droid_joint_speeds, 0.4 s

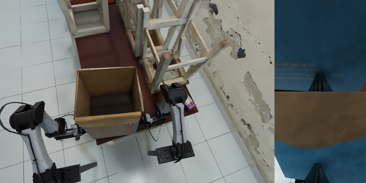R joints 0 152 44 8 -75 -98, 212 -145 67, -5 97 -25, 100 5 -4, 0. L joints 6 150 43 9 73 98, 229 171 69, 5 -96 -29, -100 -6 1, 0. Camera 46 -36 1065, 37 -14 -92, -18 -98 7

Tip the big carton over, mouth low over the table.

[0.00, -0.33, -0.23, -0.14, -0.02, 0.26, 1.00, 0.00, -0.31, -0.17, -0.20, -0.02, -0.19, 1.00]
